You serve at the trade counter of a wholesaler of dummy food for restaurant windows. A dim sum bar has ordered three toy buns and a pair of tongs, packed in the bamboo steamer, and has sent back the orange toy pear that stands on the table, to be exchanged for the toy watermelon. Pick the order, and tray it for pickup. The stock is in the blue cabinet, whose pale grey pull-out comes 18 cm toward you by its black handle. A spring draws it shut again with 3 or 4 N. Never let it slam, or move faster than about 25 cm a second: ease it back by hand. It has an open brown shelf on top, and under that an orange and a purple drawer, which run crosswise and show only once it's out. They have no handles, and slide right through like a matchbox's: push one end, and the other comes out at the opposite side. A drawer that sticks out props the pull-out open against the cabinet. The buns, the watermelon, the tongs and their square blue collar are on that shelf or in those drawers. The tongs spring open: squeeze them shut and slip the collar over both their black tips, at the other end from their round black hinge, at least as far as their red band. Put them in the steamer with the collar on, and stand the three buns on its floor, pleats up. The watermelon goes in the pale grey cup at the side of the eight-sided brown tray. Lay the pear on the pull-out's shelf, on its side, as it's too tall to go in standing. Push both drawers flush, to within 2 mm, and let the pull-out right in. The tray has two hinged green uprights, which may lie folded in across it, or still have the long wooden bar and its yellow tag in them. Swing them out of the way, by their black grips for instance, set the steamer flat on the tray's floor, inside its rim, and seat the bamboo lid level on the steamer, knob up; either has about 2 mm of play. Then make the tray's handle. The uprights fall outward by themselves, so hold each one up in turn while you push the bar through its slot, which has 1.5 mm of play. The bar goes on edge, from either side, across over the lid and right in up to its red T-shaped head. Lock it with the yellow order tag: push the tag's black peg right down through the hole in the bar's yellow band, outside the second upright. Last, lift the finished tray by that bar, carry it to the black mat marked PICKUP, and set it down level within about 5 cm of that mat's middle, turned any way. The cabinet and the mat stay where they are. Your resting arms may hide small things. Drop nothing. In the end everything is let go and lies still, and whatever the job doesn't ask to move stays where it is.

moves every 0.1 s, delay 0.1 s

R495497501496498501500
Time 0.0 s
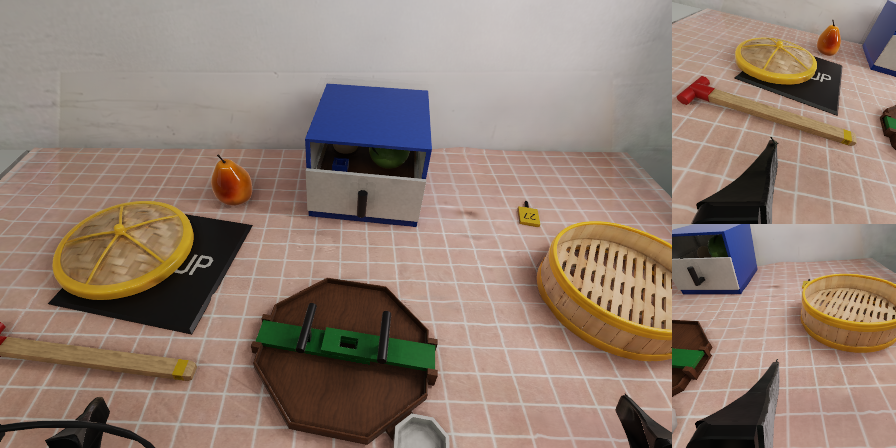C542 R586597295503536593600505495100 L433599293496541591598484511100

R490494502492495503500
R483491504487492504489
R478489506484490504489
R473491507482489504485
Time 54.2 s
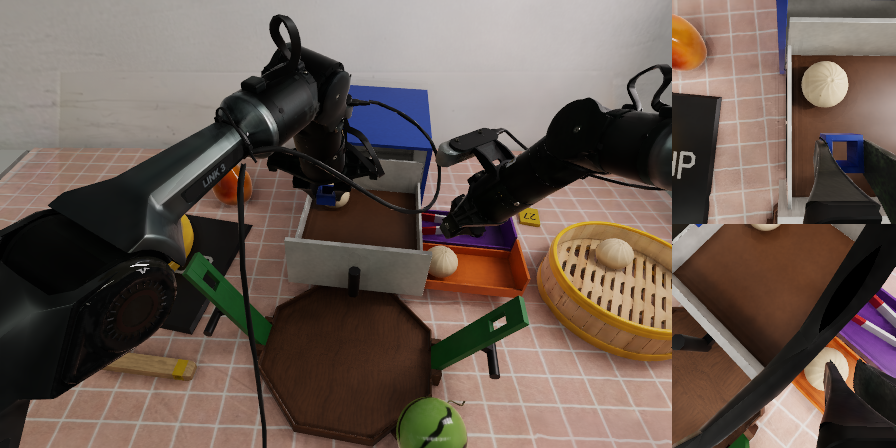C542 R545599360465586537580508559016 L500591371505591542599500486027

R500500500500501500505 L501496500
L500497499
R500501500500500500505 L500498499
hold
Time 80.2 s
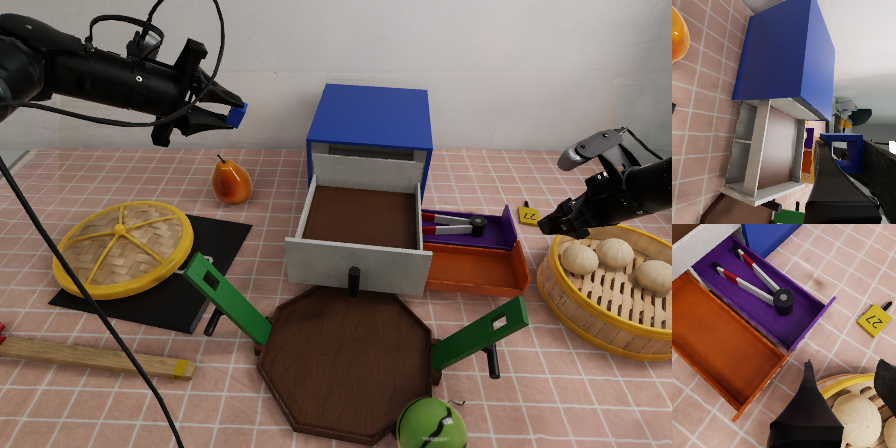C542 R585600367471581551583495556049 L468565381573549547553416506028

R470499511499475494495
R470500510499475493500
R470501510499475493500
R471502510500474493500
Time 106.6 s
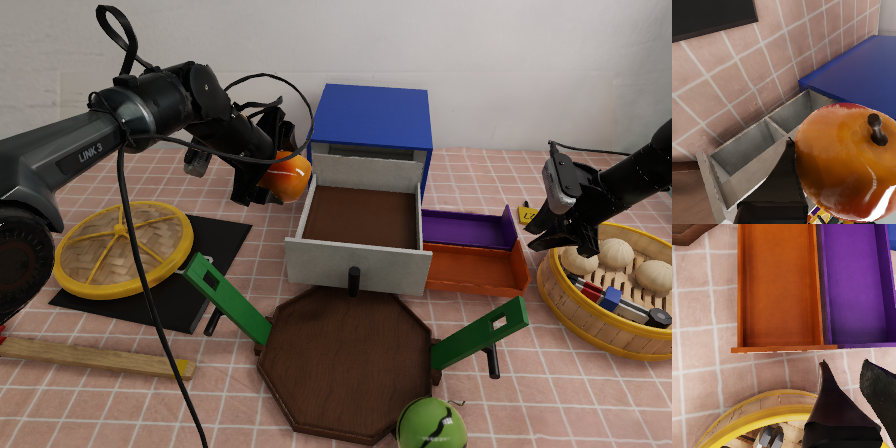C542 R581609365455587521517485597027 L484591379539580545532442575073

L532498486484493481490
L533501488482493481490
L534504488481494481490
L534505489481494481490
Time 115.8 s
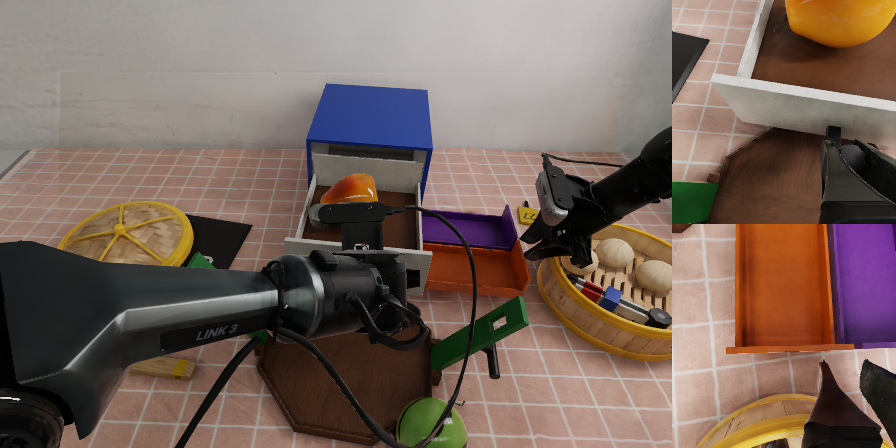C542 R580615365455587520517486598027 L509606344498573568600500503017

R489500502 L501502499499501500493
R479500503 L501502499
R466499504501499502500 L500502497
R459499505501499504500 L500502494
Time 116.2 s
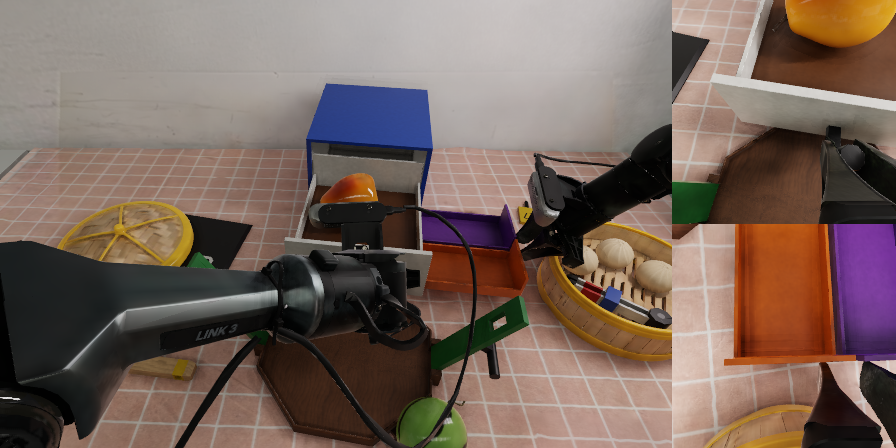C542 R577615365455587520516485598027 L509606344498573568600500503017

R462498504501499504500 L500502493
R458498504500499505500 L498502495
R456498504500499505500 L498502495
R463498504500500504500 L498502495
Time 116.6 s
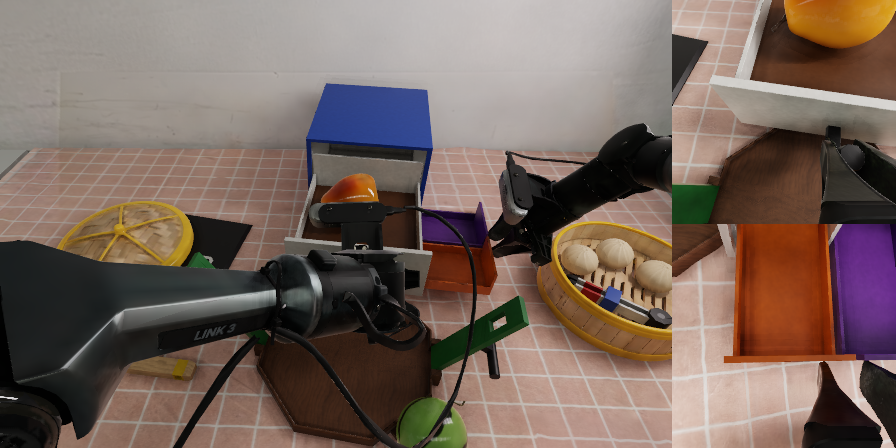C542 R566615367453585521515484598027 L509606344499573568600500502017

R461498505500499504500 L498503495
R462497506501499504500 L498502495
R464497506501499504500 L498502495
R475497505501500503500 L498502496
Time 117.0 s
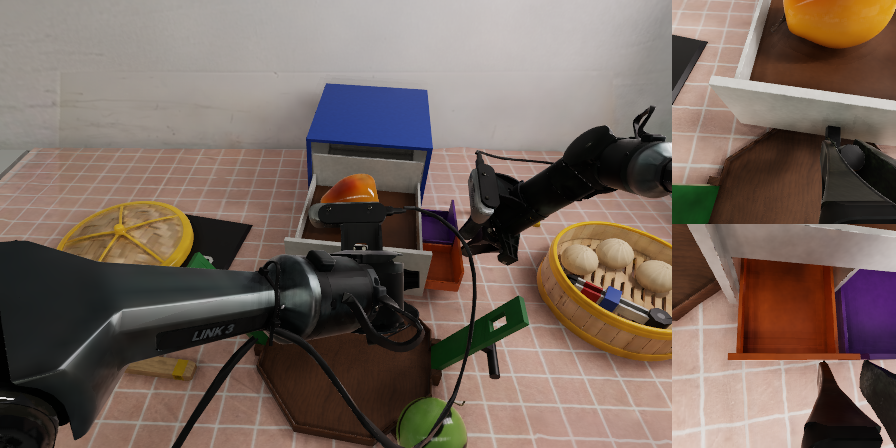C542 R554615368449584521514484598027 L509606344499573568600500501017

R479497505 L499502496
R481497505501501503500 L500502497
R481496505 L500502498
R482496505 L500501498
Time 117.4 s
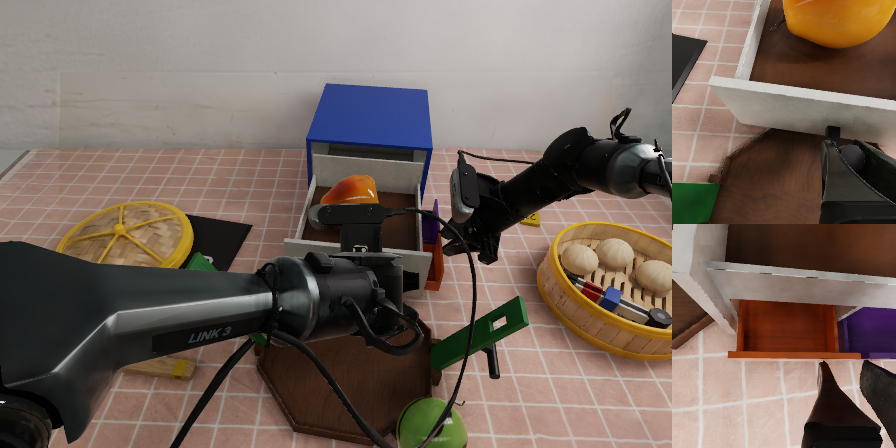C542 R547616368447583520513485598027 L509606343499573568600500501017

R485496504501500502500
R489496504
R490496504
R489496504
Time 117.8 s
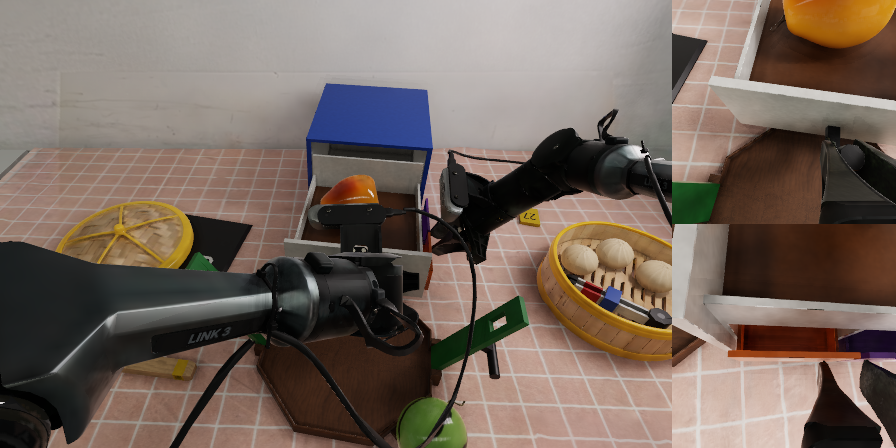C542 R544616369446582520513484598027 L509606343499573568600500501017

R488496504
R488496504501500502500
R491496504
R494496504
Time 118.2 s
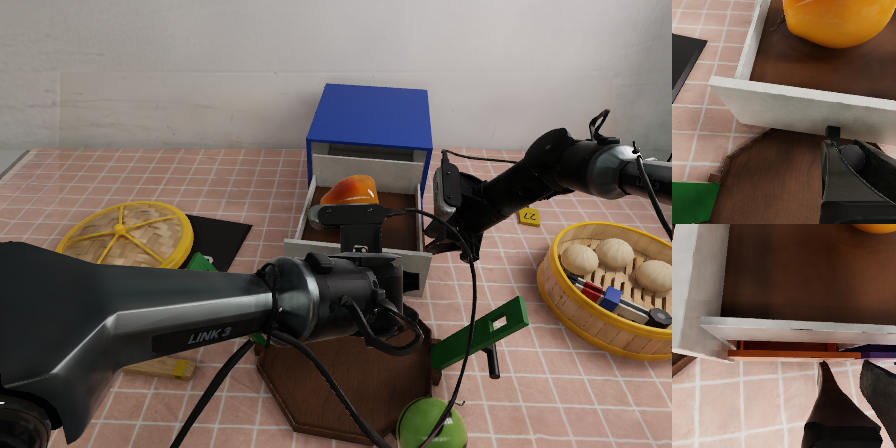C542 R541616369446582520513484598027 L509606343499573568600500501017

R495496503
R496496503
R496496503
R497496503
R497496503
R498496502
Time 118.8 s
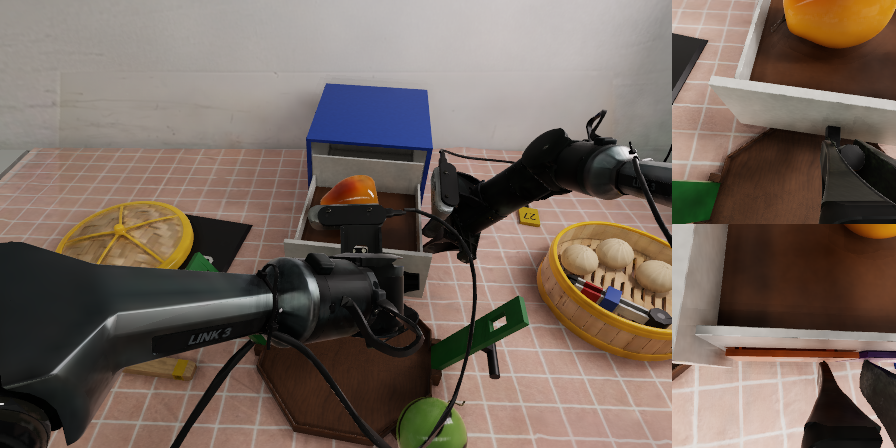C542 R540616369445581520513484598027 L509606343499573568600500501017

R499497501
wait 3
R499500501
R497499501500501500500
R497500501
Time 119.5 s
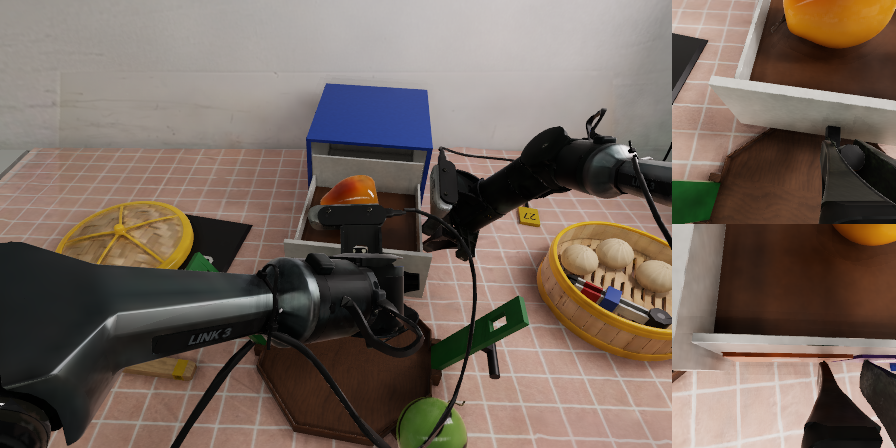C542 R540615370445581521514484598027 L509606343499573568600500501017

hold
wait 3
R514494498 L500501501
R527487496
R528487496
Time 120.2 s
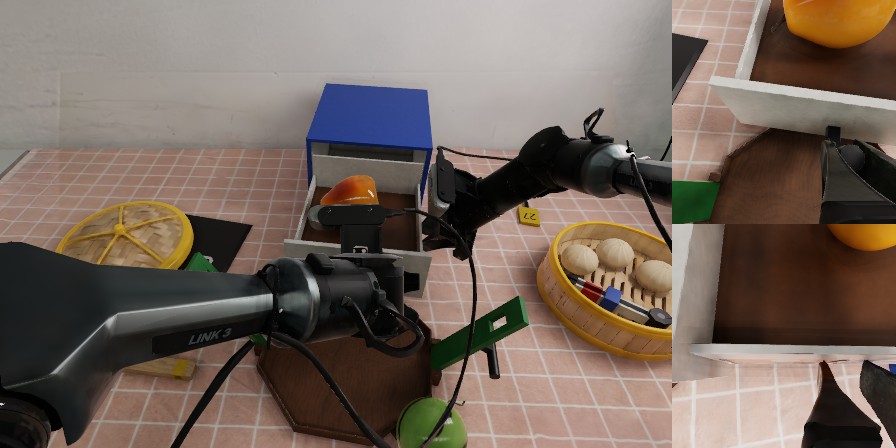C542 R540614370445581522515484598027 L509606343499573568600500501017

R534486487499503499500
R536488477496506497500
R537488471495508497500
R539490470494510496500 L502500512
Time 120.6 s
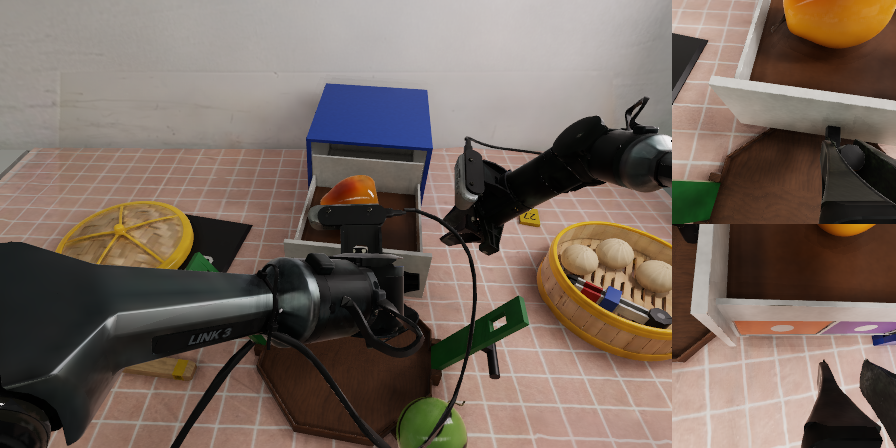C542 R548609367446581524519484597027 L509606343499573568600500501017

R542493469494511495500 L503500522
R542496470494512495500 L504499530
R543498469494512495500 L505499533
R543499469494513495500 L505499533
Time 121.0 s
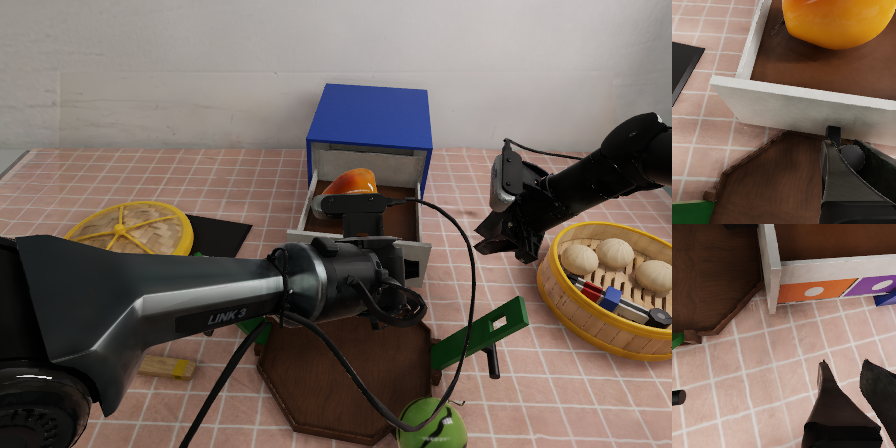C542 R559605358452584525530489595027 L510606349499573568600500502017

R543500470494513495500 L505499533
R543502470494514495500 L504499533
R544503469494515495500 L504499533
R542504469494514496500 L504499532
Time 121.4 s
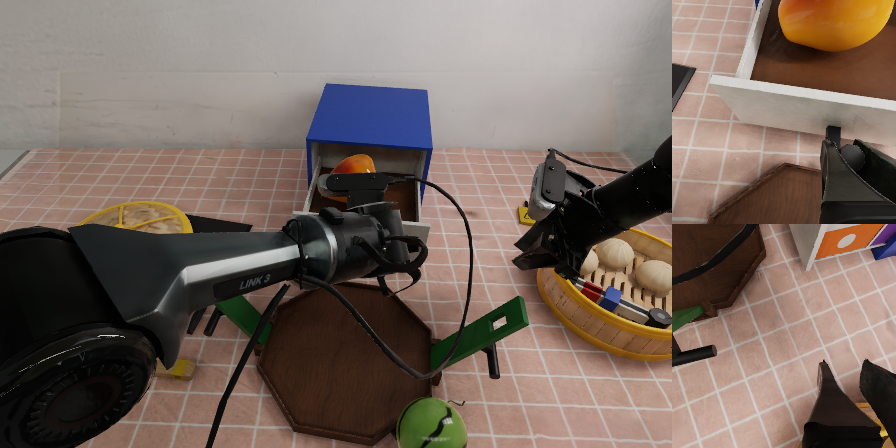C542 R571604349458587527543493590027 L511606360498573568600500502017

R542506469494515496500 L504498533
R542507469494515496500 L504498534501501501490
R539508471494514496500 L504498531
R539510471493514496500 L503498530
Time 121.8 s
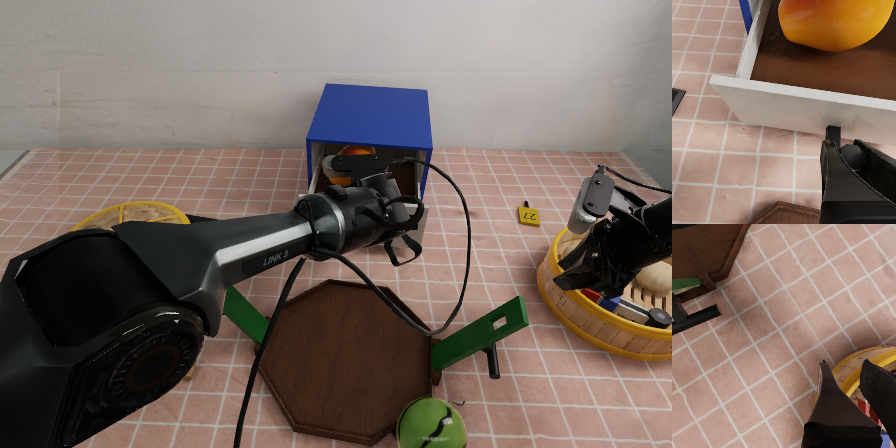C542 R582604341465589528557497582027 L512606370499573568600500502017

R539512470493515496500 L503498530
R535512472493514497500 L502498526
R523509480495509498500 L502499524
R513506487497504498500 L501499523
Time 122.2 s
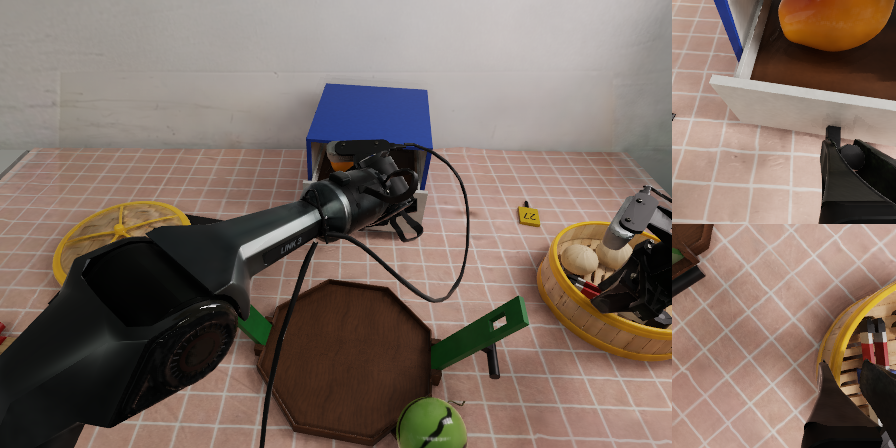C542 R592607334471592527569500572027 L514606379498573568600500502017

R507504492 L501499521
R506503493 L500499517
R506503493 L500499514
R506503493 L500499513
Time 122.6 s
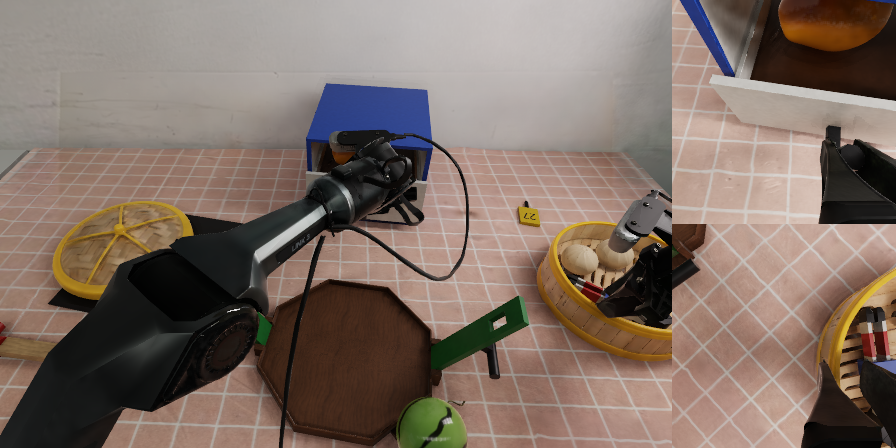C542 R594607333472592527571501571027 L515606385498573568600500502017

R505503494 L499499509
R503502496 L498500504
R502501498 L498499503501500501529
L498499503501500501529
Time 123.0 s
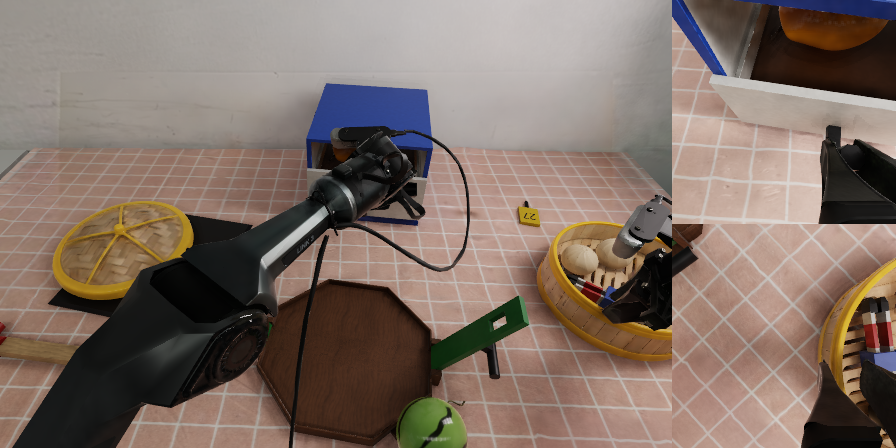C542 R595608331473593526571501570027 L515606387498574567600499503021

L498498504502502502520
L495487508505504505500
L495481509506504504500
L495480509506503503500
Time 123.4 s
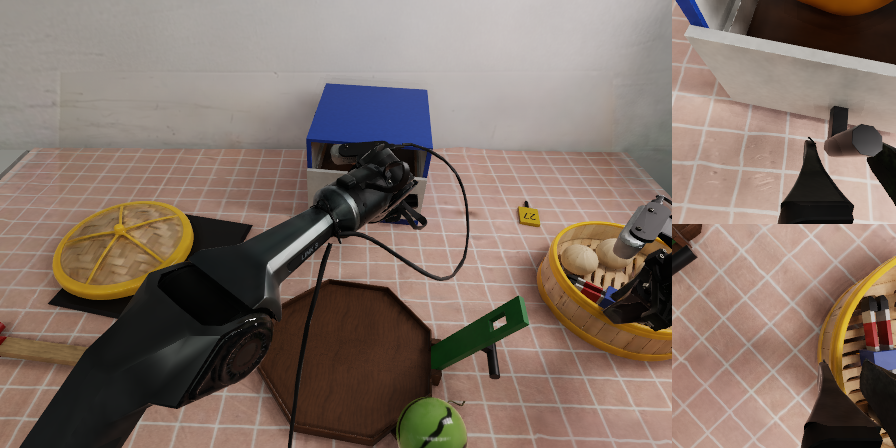C542 R595608331474593526571501570027 L516612385498577563600498505044

L496482508505502502500
L498477500504501501500
L499473492
L499471486
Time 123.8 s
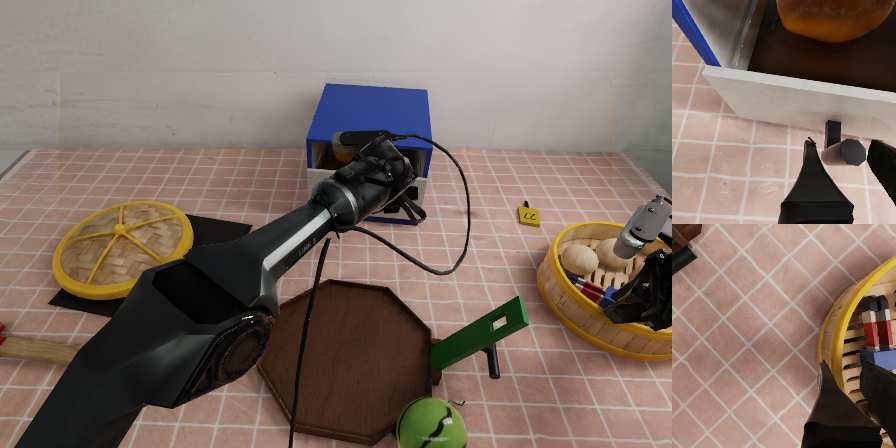C542 R595608331474593526571501570027 L515606386498574567600500502044

L500473482
L491483473492503502500
L482492466486507504500
L481499470485507504500
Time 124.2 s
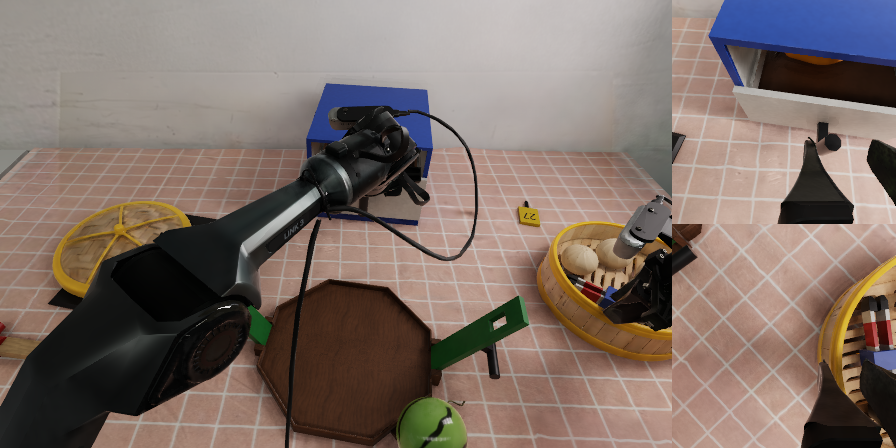C542 R595608331474593526571501570027 L514595381500574567600501500044

L479501469484508502500
L474501467484508501500
L476502467484508500500
L476499466485509499500
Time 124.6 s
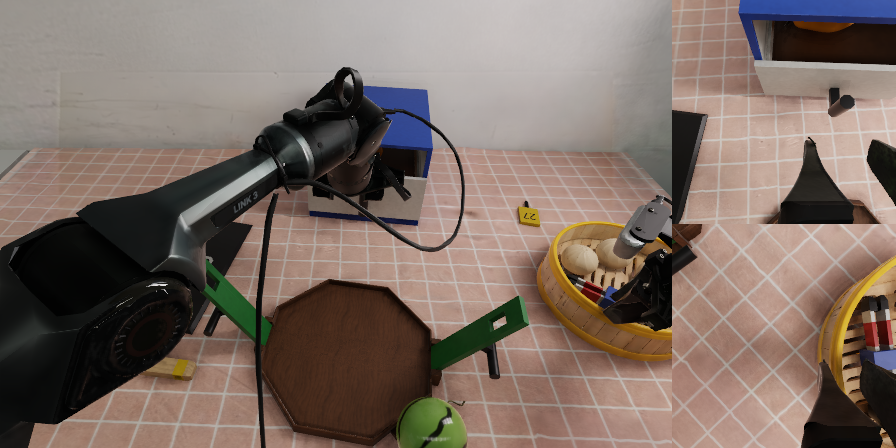C542 R595608331474593526571501570027 L506592372504583555599502490044

L475498464485510498500
L475498462485510497500
L475498461485510496500
L475497461486510494500
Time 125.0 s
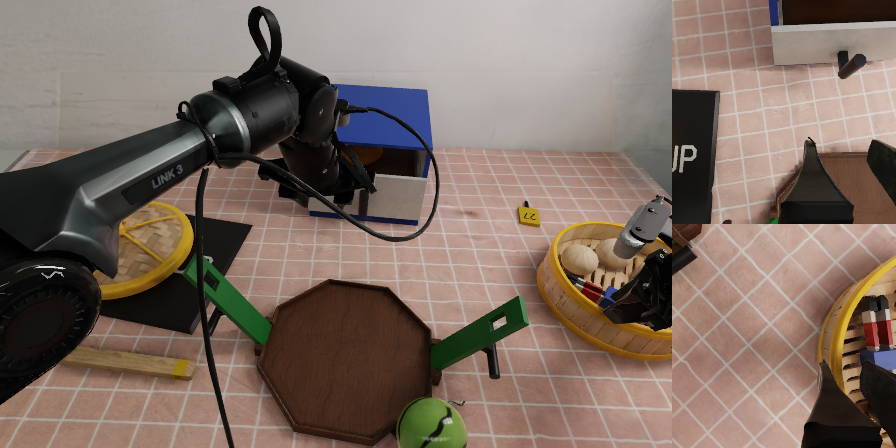C542 R595608331474593526571501570027 L498589363511589543598498479044

L475497460487510493500
L483499469489507495500
L484499469491507494500
L481499466491507492500
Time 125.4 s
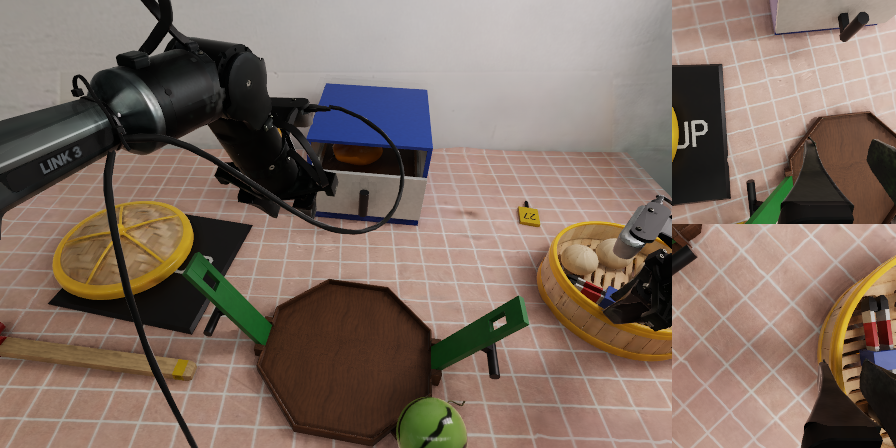C542 R595608331474593526571501570027 L489585353520592533595490471044

L478497461490508490500
L484497471492506492500
L485496470494505491500
L483496467495504489500
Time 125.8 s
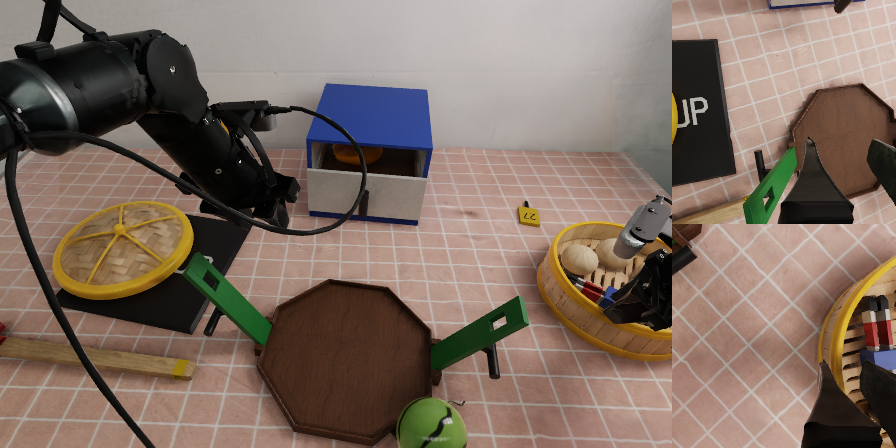C542 R595608331474593526571501570027 L481583345529592526592481465044

L480495461495505487500
L485496471495503489500
L486495471497502489500
L485495469499501488500
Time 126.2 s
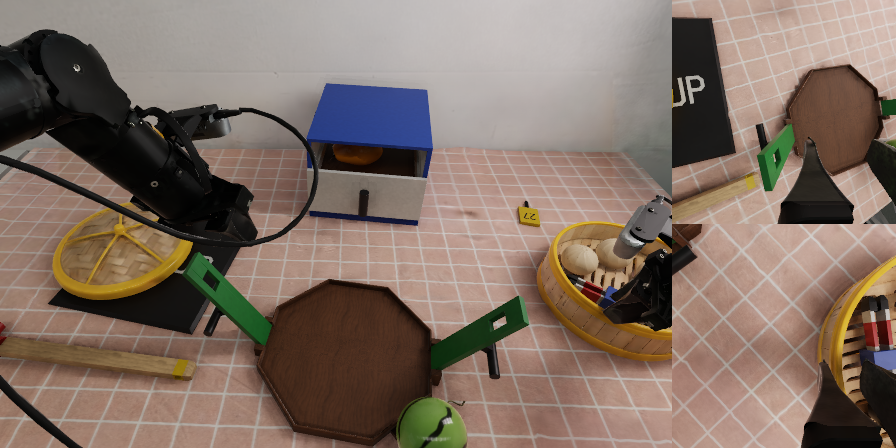C542 R595608331474593526571501570027 L473580336540589524588471463044

L484495466500501487500
L487495472500500488500
L491496476500500489500
L493497480501499491500
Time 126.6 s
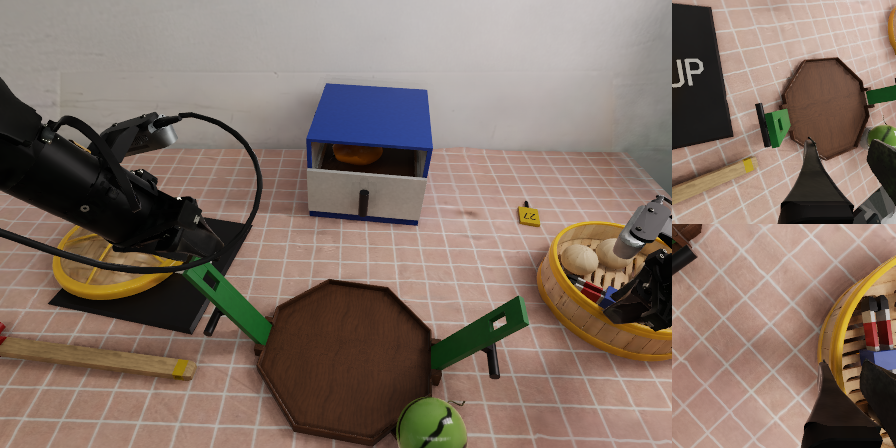C542 R595608331474593526571501570027 L466577327549583527585463463044

L496497482501499492500
L498498484500499492500
L499499487500499493500
L500499488499499493500
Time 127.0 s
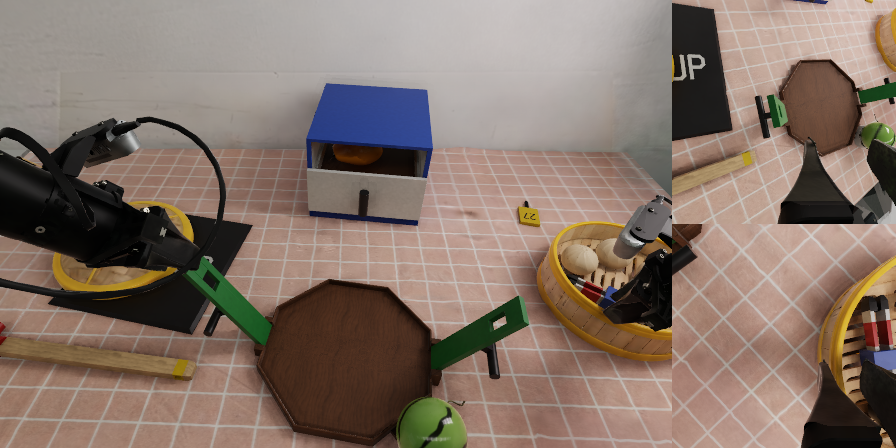C542 R595608331474593526571501570027 L463575323553579532583459463044

L500499489499499494500
L501499489499499494500
L501500489499500494500
L503500491499500494500
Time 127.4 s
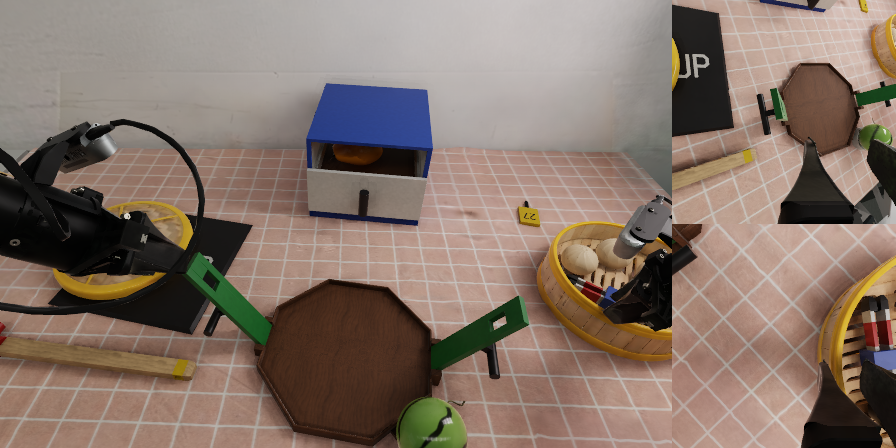C542 R595608331474593526571501570027 L460574321554576535583458464044

L504501493498501495500
L506501495497501496500
L506502495497501496500
L506502496497501496500
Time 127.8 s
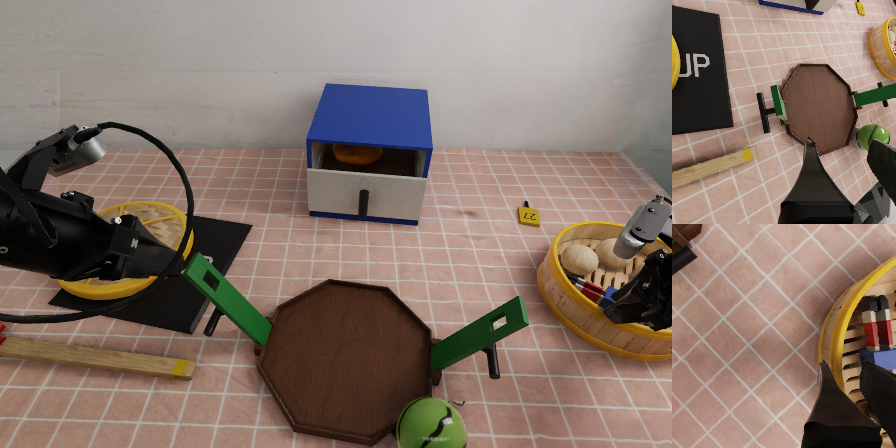C542 R595608331474593526571501570027 L460574320555575537583457463044

L506502496497501496500
L505501497498501497500
L503501498
L501502499
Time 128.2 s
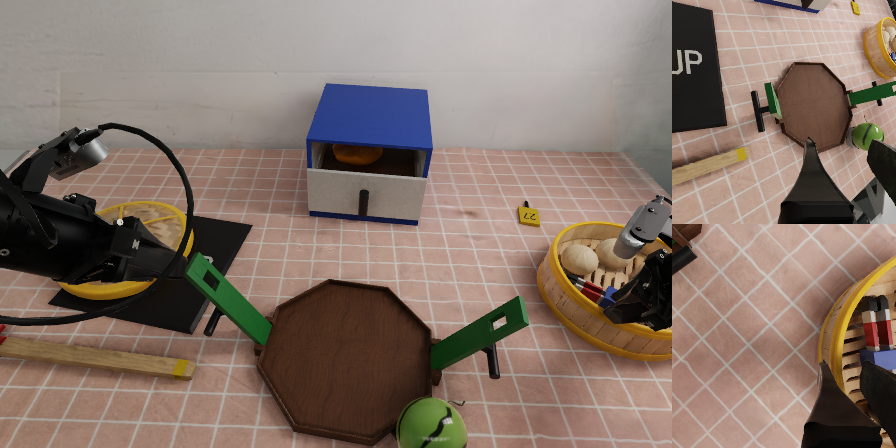C542 R595608331474593526571501570027 L461574319557574535581455463044

hold
hold
hold
hold
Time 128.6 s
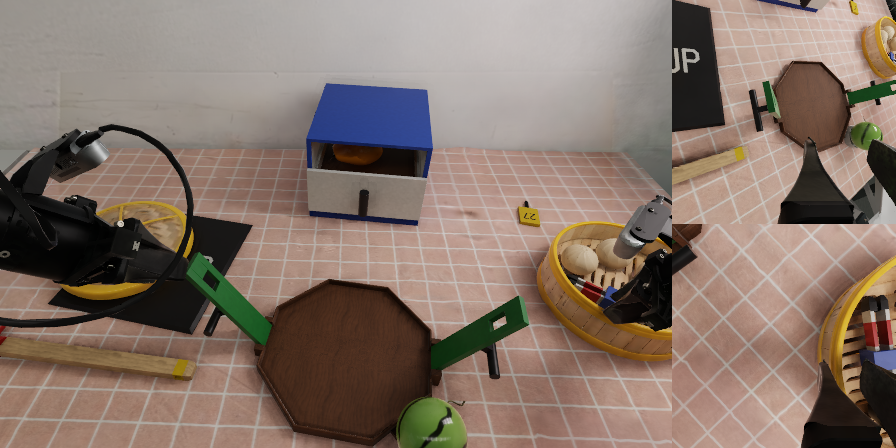C542 R595608331474593526571501570027 L461574319558574535581454463044

R499513503
R498527505
R497529505
R496526504
R495516504
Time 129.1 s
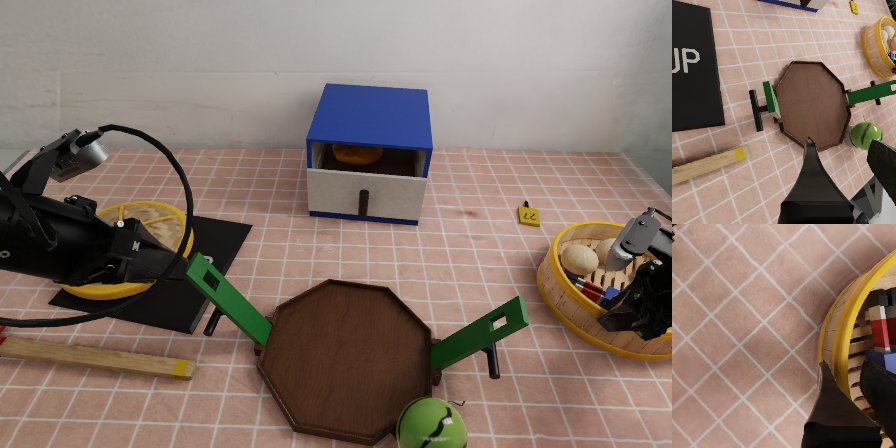C542 R596614332475593526571499570027 L461574319558574535581454463044

R496511503
R496507502499500501473
R496506501499500501473
R497505501499500500487
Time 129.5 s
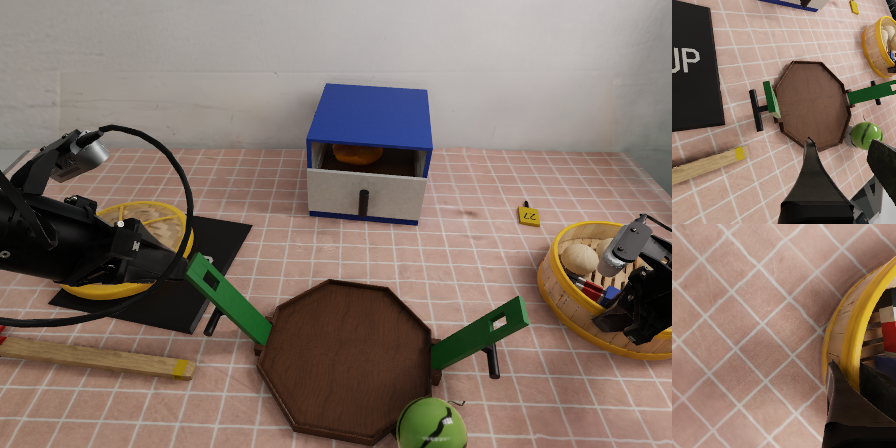C542 R595617332474593526570499571010 L461575319558574535581454463044

R499504502499502500494
R499504502499502500494
R500504502499502500494
R499497502
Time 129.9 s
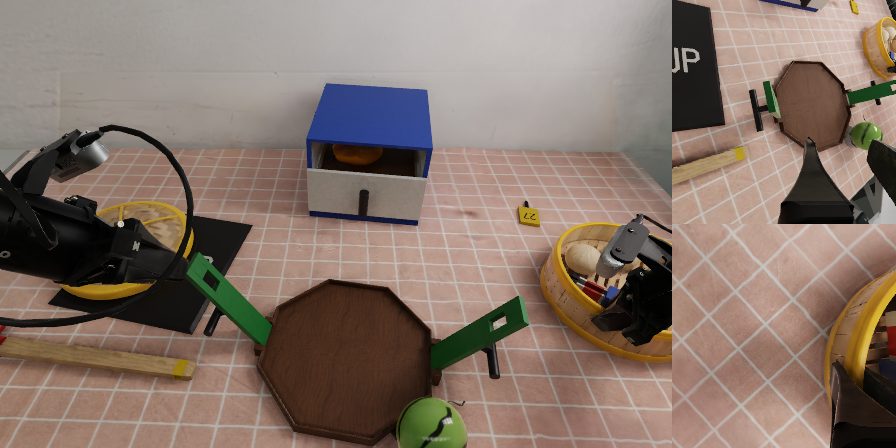C542 R595617332474593526570499572007 L461575319558574534581454463044

R500489502
R500482501
R500476501
R491459501
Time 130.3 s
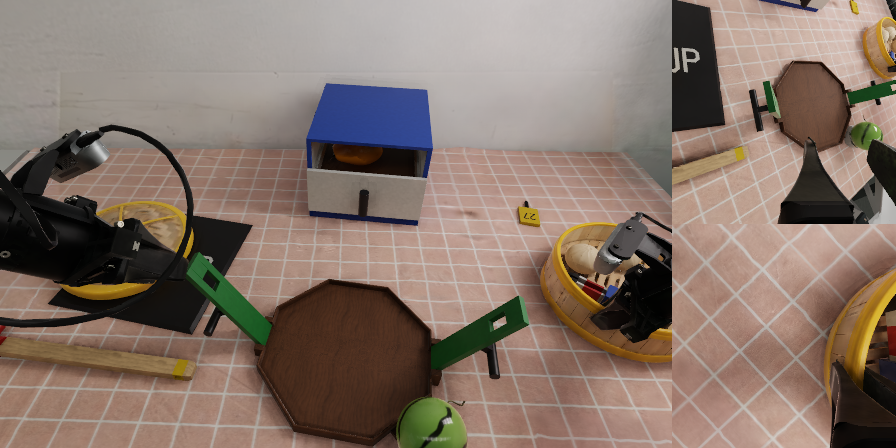C542 R594616332474594525571501570007 L461575319558574534581454463044

R482444502
R474433503505497499494
R471429505507495498494
R468429504508495498494
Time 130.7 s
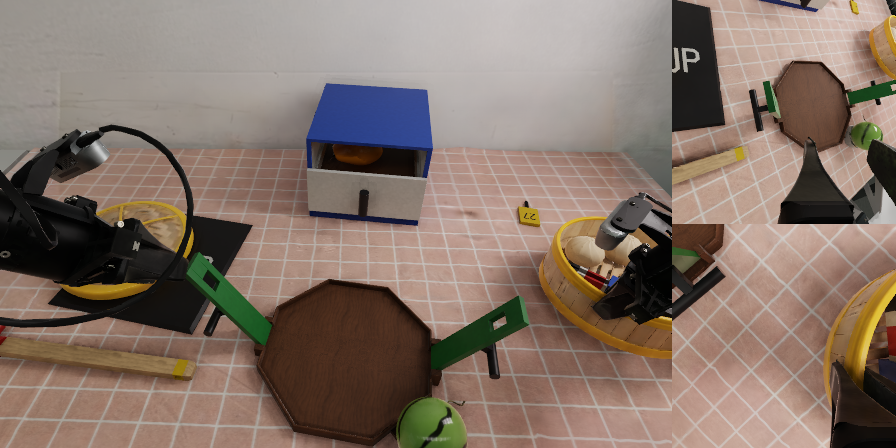C542 R588604329472594519572507569007 L461575319558574534581454463044

R465432502507495498494
R462435499507494498494
R459437497507494499494
R457439495510494499494
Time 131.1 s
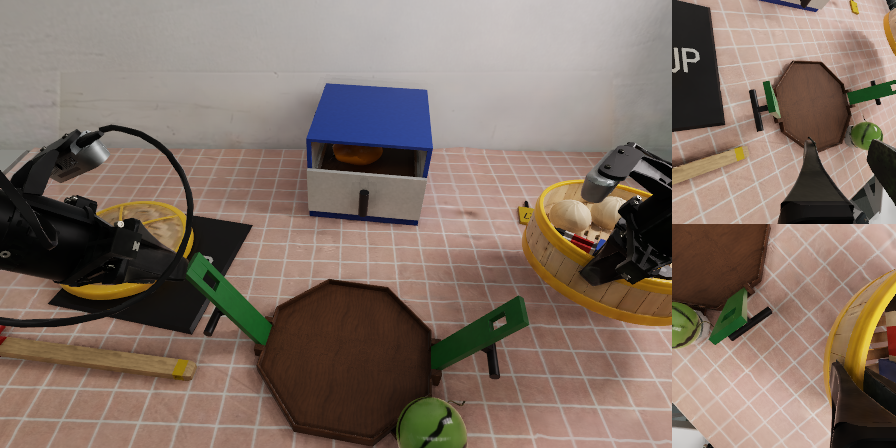C542 R576587329472594519569506572007 L461575319558574534581454463044

R455442493513494499494
R457448493514494500494
R460454494514494501494
R465459495513494502494
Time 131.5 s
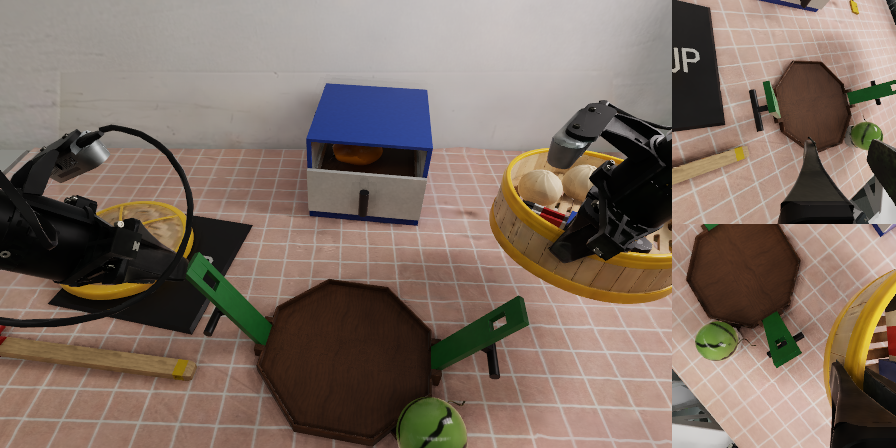C542 R561575325471593521565503576007 L461575319558574534581454463044

R465464494512494502494
R463466493511493502494
R464467493511492502494
R462470493510491502494
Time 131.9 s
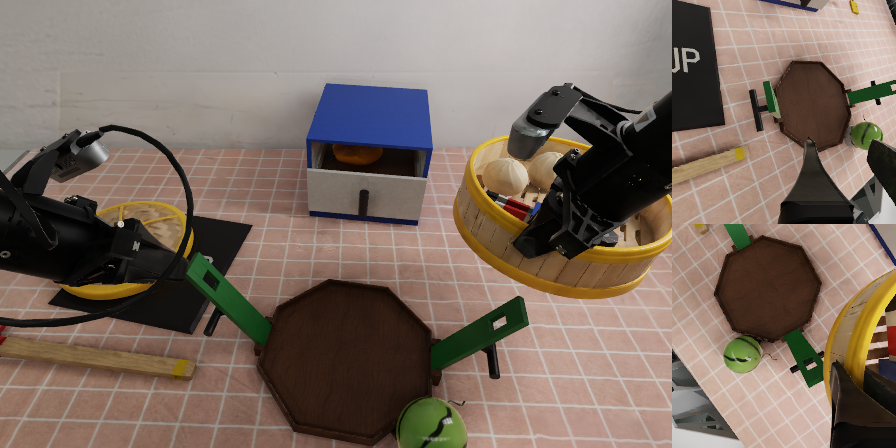C542 R548570322468592522561502579007 L461575319558574534581454463044

R461474492509491502494
R463478492508491502494
R462485492506490501494
R461490492505490500494
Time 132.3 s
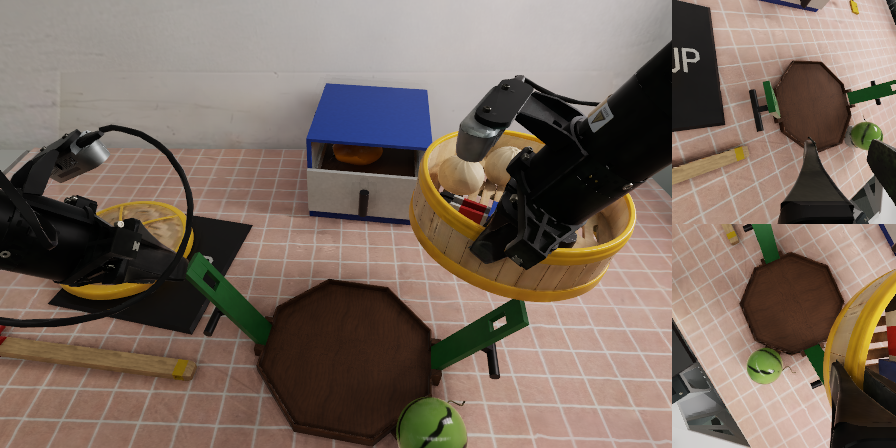C542 R535567317465591520554502584007 L461575319558574534581454463044

R463492492505490500494
R463496492504490500494
R463498492503490499494
R465499494503490499494
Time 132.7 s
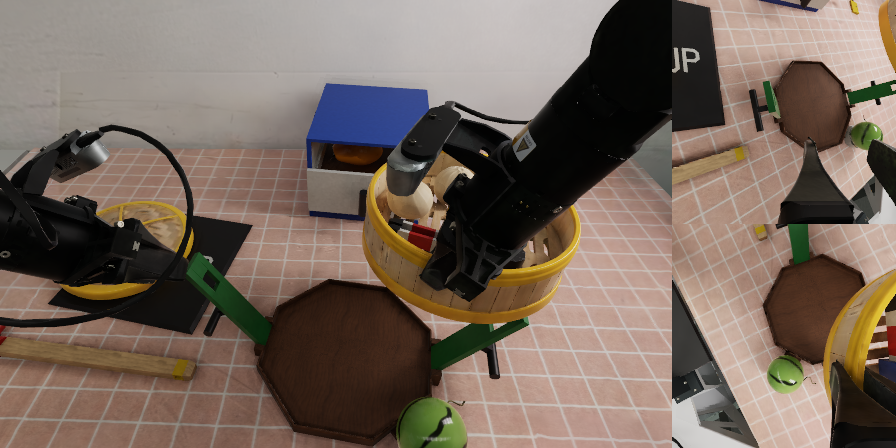C542 R523571311466593513545504589007 L461575319558574534581454463044

R466503494505491501494
R467506493506491502494
R468507494507492503494
R469512495507492503494
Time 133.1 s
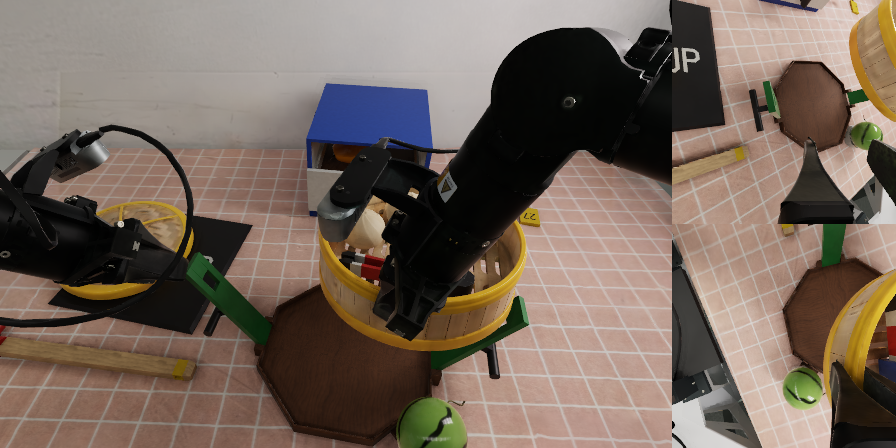C542 R513577307468595507537506593007 L461575319558574534581454463044

R471516496506493503494
R473516497507494504494
R477519498507494504494
R479522498507495504494
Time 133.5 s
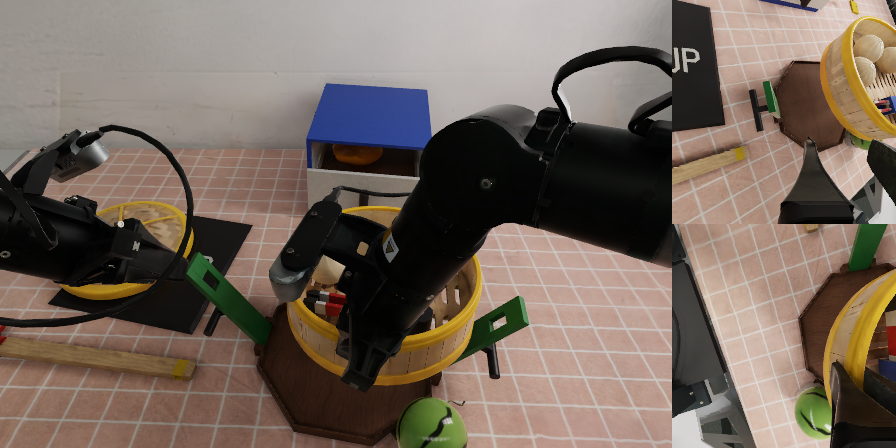C542 R505588302469595505532506595007 L461575319558574534581454463044

R481521500507495504494
R485519502507496505494
R488515505507497505494
R490510506507497505494
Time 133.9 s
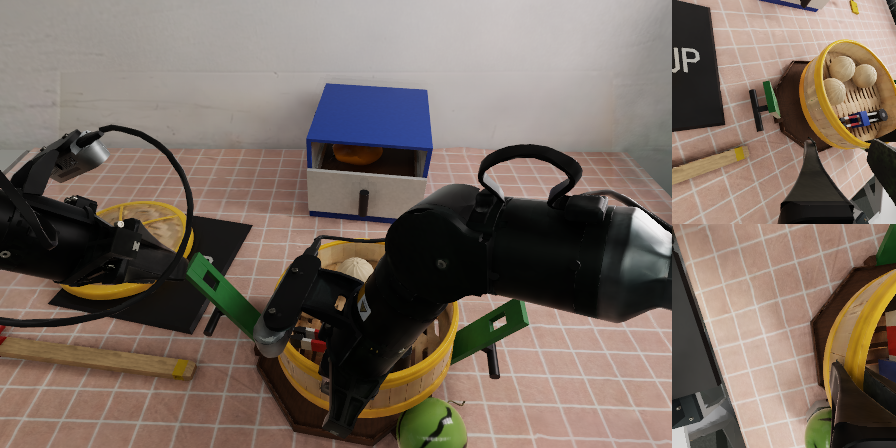C542 R502599300469595505530505595007 L461575319558574534581454463044

R492507504505497504494
R494507502504497503494
R495504502504497503494
R494500503504497503494
